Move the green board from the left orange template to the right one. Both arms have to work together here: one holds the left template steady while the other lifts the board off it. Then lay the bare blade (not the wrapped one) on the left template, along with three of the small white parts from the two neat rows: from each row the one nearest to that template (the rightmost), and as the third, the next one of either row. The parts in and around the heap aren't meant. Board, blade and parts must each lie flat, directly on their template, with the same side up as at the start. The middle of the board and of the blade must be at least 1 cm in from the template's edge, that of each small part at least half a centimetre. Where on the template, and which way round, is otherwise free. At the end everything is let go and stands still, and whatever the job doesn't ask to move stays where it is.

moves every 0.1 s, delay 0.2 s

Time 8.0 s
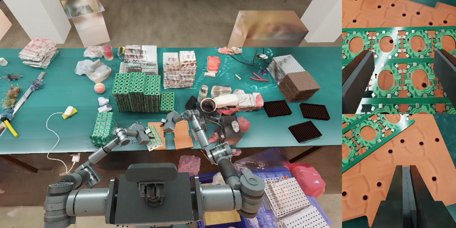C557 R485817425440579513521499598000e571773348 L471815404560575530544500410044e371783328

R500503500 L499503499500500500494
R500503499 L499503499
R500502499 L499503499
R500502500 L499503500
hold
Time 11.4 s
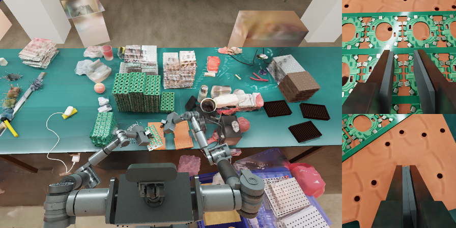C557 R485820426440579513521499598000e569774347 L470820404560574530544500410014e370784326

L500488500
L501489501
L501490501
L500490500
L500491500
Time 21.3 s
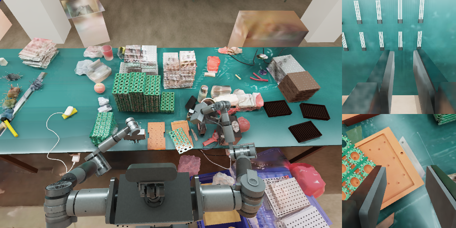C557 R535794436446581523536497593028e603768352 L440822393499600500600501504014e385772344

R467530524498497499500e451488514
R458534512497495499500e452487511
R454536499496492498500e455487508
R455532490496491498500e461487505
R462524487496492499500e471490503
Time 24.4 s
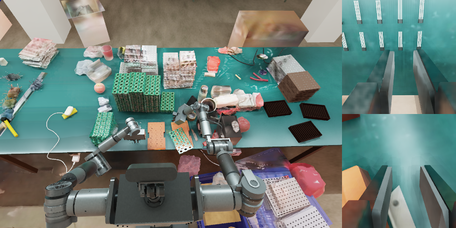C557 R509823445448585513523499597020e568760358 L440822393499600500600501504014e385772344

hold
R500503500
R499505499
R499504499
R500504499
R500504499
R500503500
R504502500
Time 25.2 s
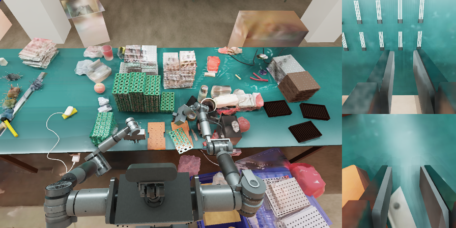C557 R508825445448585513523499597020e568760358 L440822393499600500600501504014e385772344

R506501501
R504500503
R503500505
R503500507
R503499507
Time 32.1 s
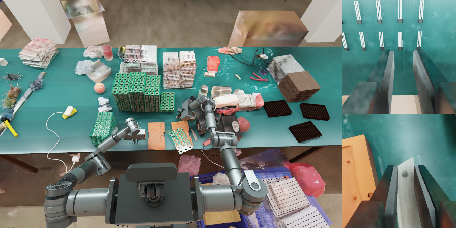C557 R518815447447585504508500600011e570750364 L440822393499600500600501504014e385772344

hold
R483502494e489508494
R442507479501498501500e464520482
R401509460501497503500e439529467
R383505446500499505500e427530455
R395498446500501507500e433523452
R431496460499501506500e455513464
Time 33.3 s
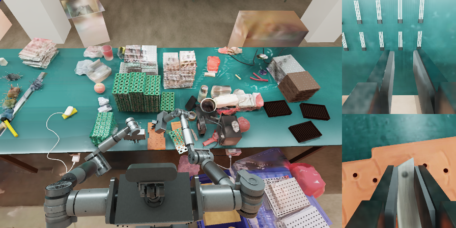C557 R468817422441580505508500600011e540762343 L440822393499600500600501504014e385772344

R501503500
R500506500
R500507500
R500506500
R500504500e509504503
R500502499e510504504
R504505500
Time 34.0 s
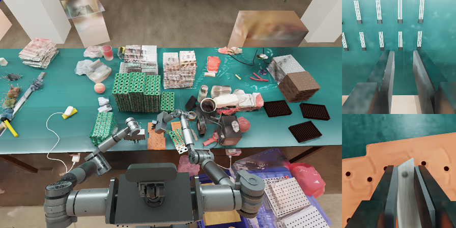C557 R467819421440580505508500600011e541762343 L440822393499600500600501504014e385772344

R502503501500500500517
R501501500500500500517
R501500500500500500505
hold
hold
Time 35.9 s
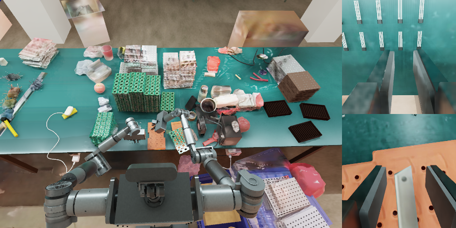C557 R468815422440580505508500600028e546764345 L440822393499600500600501504014e385772344

R575472508500501501500e534513505
R587469502e540514504
R590470495e542515501
R582473488501501498500e539513499
R565480486502500498500e531510498
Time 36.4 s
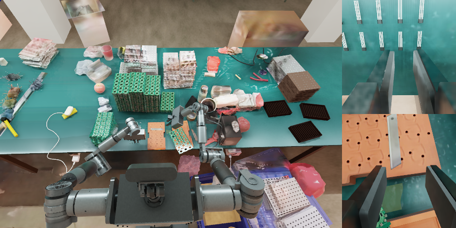C557 R506799423439579504508502600028e560769348 L440822393499600500600501504013e385772344

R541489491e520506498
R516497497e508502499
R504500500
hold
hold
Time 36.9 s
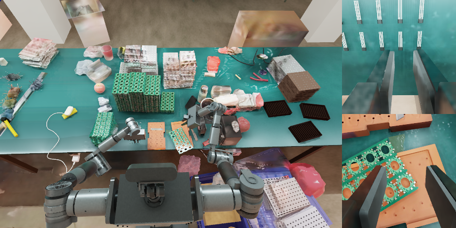C557 R525794420440580505508500600028e571772348 L440822393499600500600501504014e385772344

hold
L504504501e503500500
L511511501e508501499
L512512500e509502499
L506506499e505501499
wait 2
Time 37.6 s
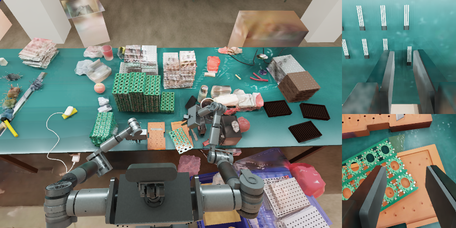C557 R525794420440580505508500600028e571772348 L444824394500600500600500504014e387772344

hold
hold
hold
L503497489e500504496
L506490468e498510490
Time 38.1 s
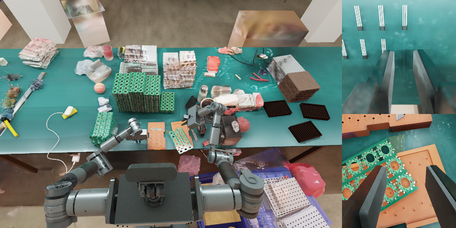C557 R525794420440580505508500600028e571772348 L444824394500600500600500504014e388772344

L506488463e498511489
L503495481e499506494
L500500496
hold
hold
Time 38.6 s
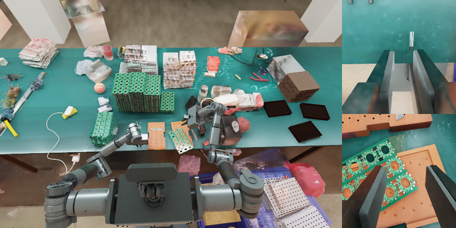C557 R525794420440580505508500600028e571772348 L447820383500600500600500504013e388776340

hold
L502506500e501501499
L506515500500498500500e503504496
L507517499e504505495
L504509498e502502497
L501502499
hold
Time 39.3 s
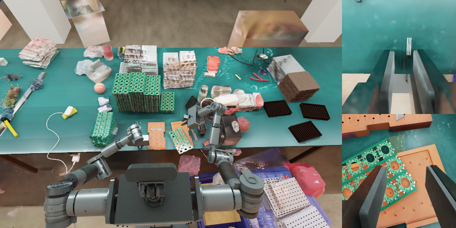C557 R525794420440580505508500600028e571772348 L448826383499600500600500506013e388777339

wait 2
L502502500
L504504500500501500500
L503504500
L501504500e508507492
L500503500e509508490
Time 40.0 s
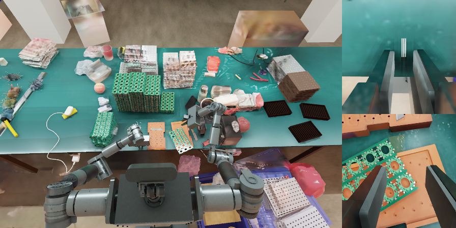C557 R525794420440580505508500600028e571772348 L449827383500600500600500505013e389777339

L503504497
L502503498500500500492
L500502498499500500492
L499501498
L499502497
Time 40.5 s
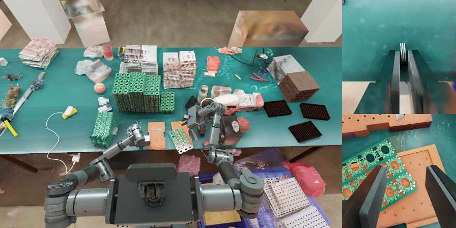C557 R525794420440580505508500600028e571772348 L450827384500600501600500505003e392779337

hold
hold
L500494500
L500488500
L500486500
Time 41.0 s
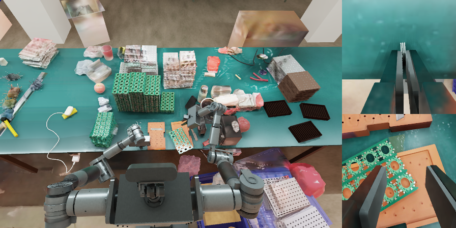C557 R525794420440580505508500600028e571772348 L449827383499600499600501505003e392778337

L501491501e506501499
L501491501e506501499
L501487499
L501485500
L501491501
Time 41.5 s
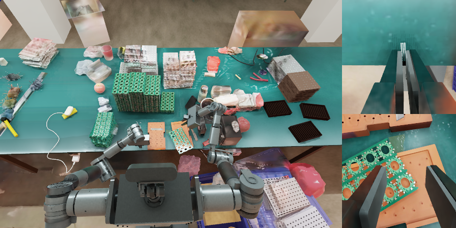C557 R525794420440580505508500600028e571772348 L449821382499600499600501505003e394778338

L501497501
hold
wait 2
L508501503e505497503
L526502511e517488511
L543502519e529478518
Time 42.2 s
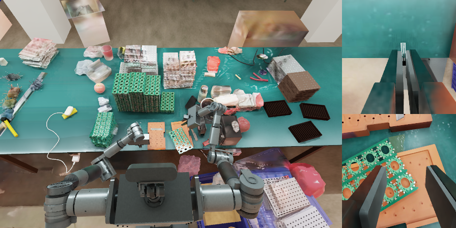C557 R525794420440580505508500600028e571772348 L450819383499600499600501505003e396776339

L550501522e536472520
L545499519e534472517
L529497513e523480511
L512497506e509491505
L503499501
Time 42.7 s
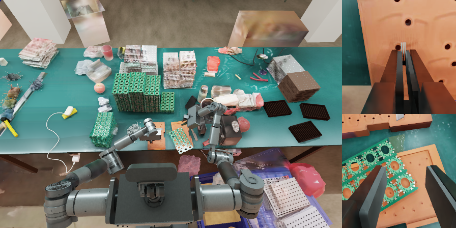C557 R525794420440580505508500600028e571772348 L471820393500600499600500505003e408766347

hold
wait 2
L502502501
L503505501
L503505501
L502503501
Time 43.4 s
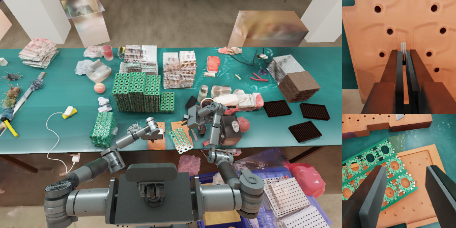C557 R525794420440580505508500600028e571772348 L472821393500600499600500505003e410764348

L501502500
hold
L500501500500500500511
L500500500500500500511
hold
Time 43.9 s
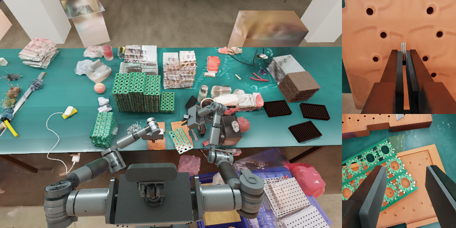C557 R525794420440580505508500600028e571772348 L473822394500600499600500505010e411764348

hold
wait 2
L499495500
L499491500
L500489500
L501488501
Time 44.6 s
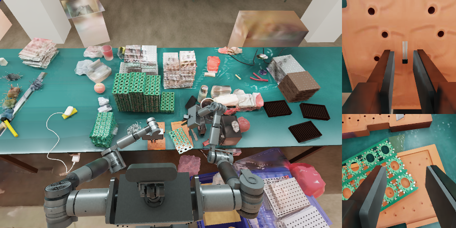C557 R525794420440580505508500600028e571772348 L472821394499600499600501505013e411764348

L501493501
L501498501
L500500500
hold
L481504505e484506500
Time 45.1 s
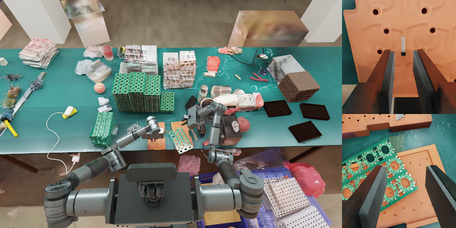C557 R525794420440580505508500600028e571772348 L473818394499600500600501505013e409763349

L438511514e451516499
L404514519e426520495
L415511515500500501500e436515493
L459506506e470506496
L490502501
hold
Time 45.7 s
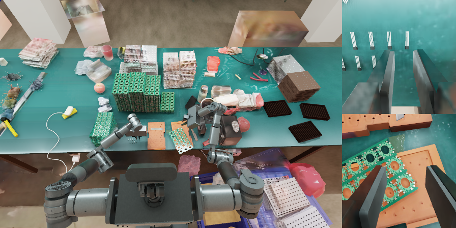C557 R525794420440580505508500600028e571772348 L440821399499600500600501504013e389768347

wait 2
L504505500e502502499
L509514500e506503497
L510516499e507504497
L505508498e504502498
L501502499
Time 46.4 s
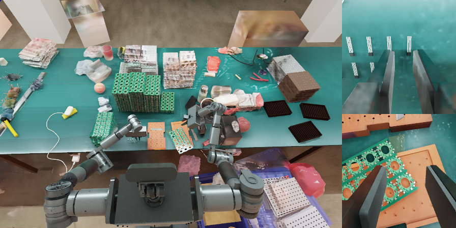C557 R525794420440580505508500600028e571772348 L443825400500600500600500504013e388769347

hold
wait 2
L501503500
L501505499
L500505499
L500505500
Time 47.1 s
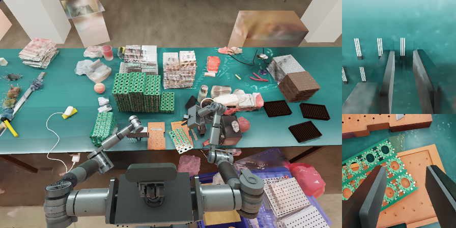C557 R525794420440580505508500600028e571772348 L444826399500600500600500504013e389770346

L500504500
L500503499
L499502500500500500492
L500501500500500500492
L499504497e502504496
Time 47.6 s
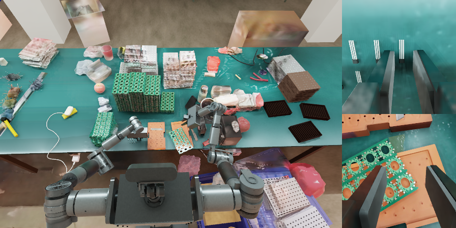C557 R525794420440580505508500600028e571772348 L444827399500600500600500504009e389770346

hold
hold
hold
L500494500
L500488500
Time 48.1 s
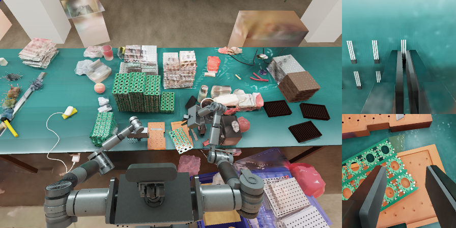C557 R525794420440580505508500600028e571772348 L444827400500600500600500504003e390771345

L501486500
L500492500
L500491501
L500487500
L501485501
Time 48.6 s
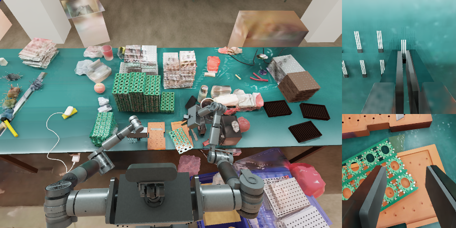C557 R525794420440580505508500600028e571772348 L444824398499600499600501503003e390770346

L501491501
L500497501
hold
hold
hold
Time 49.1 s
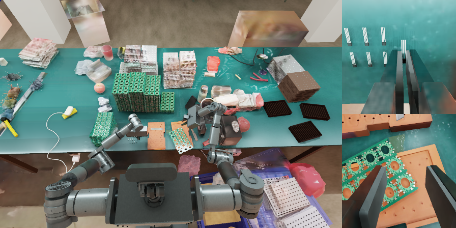C557 R525794420440580505508500600028e571772348 L444820398499600499600501503003e392768347

L509500501e507498501
L531501504500499500500e524491506
L554501505e542483509
L564498504500499500500e551477509
L558495502e547476507
L539494500e532483503
L517496500e513493501
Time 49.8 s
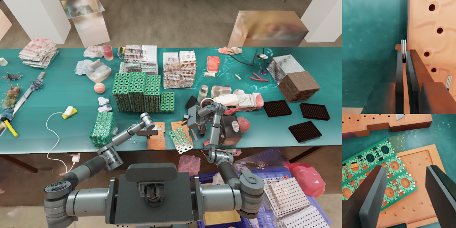C557 R525794420440580505508500600028e571772348 L465820401499600499600501506003e406762351

L505498500
hold
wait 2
L500503500
L499506500
L499507500
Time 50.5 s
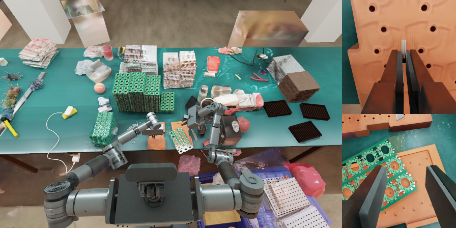C557 R525794420440580505508500600028e571772348 L473819402500600499600500505003e413758352

L499507500
L499504500
hold
L500501500
L500502500500500500510
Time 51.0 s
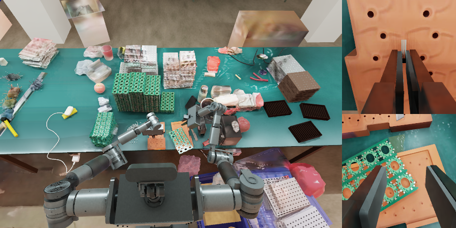C557 R525794420440580505508500600028e571772348 L472821402500600500600500506003e413758352

L500501500500500500511
hold
hold
hold
hold
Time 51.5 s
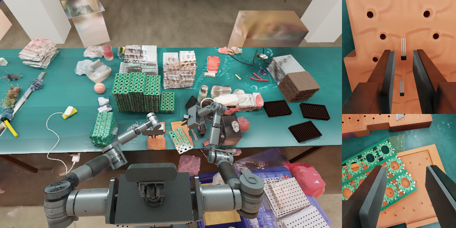C557 R525794420440580505508500600028e571772348 L472821402500600500600500506013e413758352

L500495500
L500490500
L500488500e496493506
L500488500e496493506
L499492502
L500498501
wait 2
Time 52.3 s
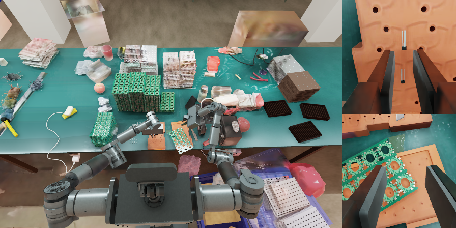C557 R525794420440580505508500600028e571772348 L472817402500600499600500505013e411757353

L493501500e493504499
L474505496e477516496
L451510492499500499500e457528490
L434513487e443533485
L428511484500500500500e440531481
L436508484501501501500e448524480
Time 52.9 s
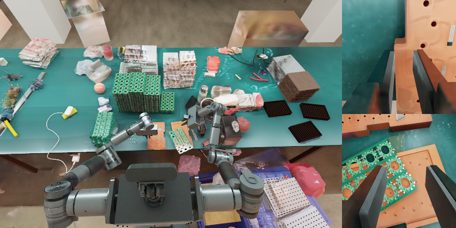C557 R525794420440580505508500600028e571772348 L455819399501600500600499505013e399764350

L458505488e466514486
L482503495e486505494
L495501499
hold
hold
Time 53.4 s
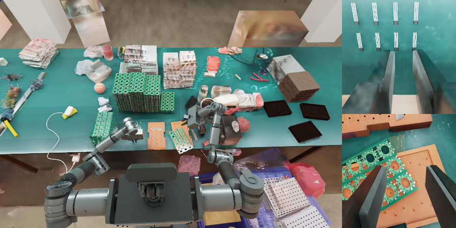C557 R525794420440580505508500600028e571772348 L437821393500600500600500504013e383772343

hold
L503505500e502501499
L508513500e506503498
L508515499e506503497
L504508499e503502499
L501502499
hold
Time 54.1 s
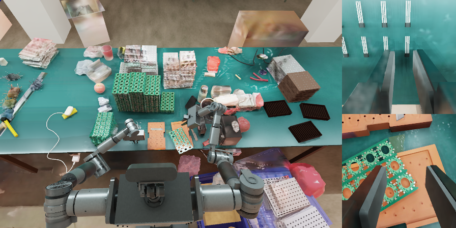C557 R525794420440580505508500600028e571772348 L439825393500600500600500504013e384773342

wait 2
L502503500
L503506500
L502506500
L501504500
L500503500e506505495
